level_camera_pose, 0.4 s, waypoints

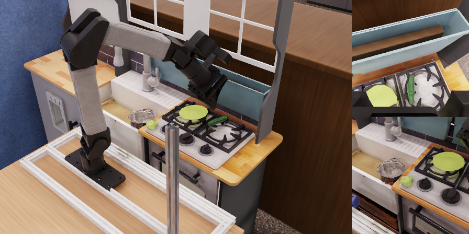R 99 657 997, 56 76 34, 52 0 -85, 43. Camera 762, 0 58 82, 100 0 0
R525664499556576534552500415043

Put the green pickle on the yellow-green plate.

R524667498554578533552500415045
